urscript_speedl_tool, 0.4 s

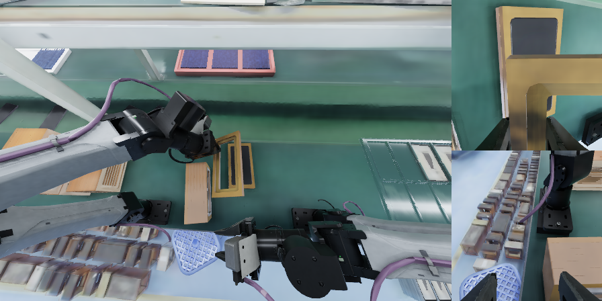R -21 370 -104, -95 32 -7, -7 0 100, 40. L -46 412 156, 53 84 10, 84 -53 2, 22. Camera 568, -2 94 35, 100 2 0

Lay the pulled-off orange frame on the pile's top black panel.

speedl(in_tool([-0.031, -0.032, 0.038, 0.04, -0.79, -0.03]), a=5) # right
rq_move(141) # right
speedl(in_tool([0.015, 0.042, 0.160, 0.90, 0.04, 0.10]), a=5) # left
rq_move(255) # left
